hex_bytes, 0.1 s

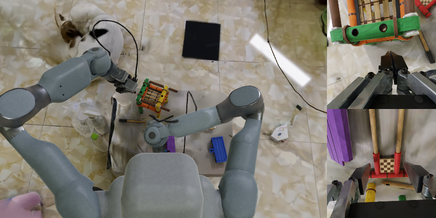R -40 1261 346, -6 96 28, -98 1 -21, 57. L -131 1128 509, 37 93 0, -45 18 -87, 2. Camera 1285, 0 94 35, 100 0 0

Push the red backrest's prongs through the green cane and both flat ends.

7FA8058268008008006D9800800800800800800FBD
